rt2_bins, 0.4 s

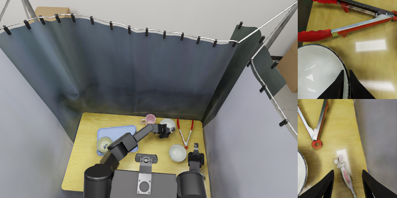R 290 -341 104, 57 -30 -76, -14 -95 28, 45. L 463 -155 53, 23 -62 -75, -97 -8 -23, 9. Camera -137 -8 1357, 57 2 -82, 7 -100 2

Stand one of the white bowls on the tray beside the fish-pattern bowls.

0 128 128 128 128 128 128 142 128 128 137 128 127 128 255
